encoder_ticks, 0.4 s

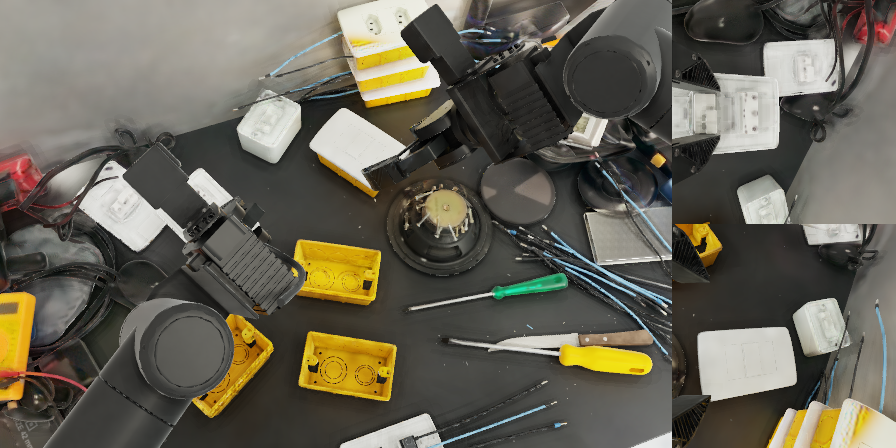R joints -48 -37 48 -85 -77 63 -11, 547 -116 107, 34 41 -84, 48 -85 -22, 96. L joints -36 32 -57 -100 101 6 75, 525 121 103, 56 8 -82, 42 -89 20, 42. Camera 164 91 865, 38 -13 -92, -33 -94 0
1497,1627,2589,1080,1175,2767,1925,96,1637,2408,1396,908,3199,2120,2907,42

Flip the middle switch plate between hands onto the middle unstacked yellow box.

1522,1603,2516,1141,1056,2774,1999,96,1711,2449,1464,795,3268,2059,2798,24
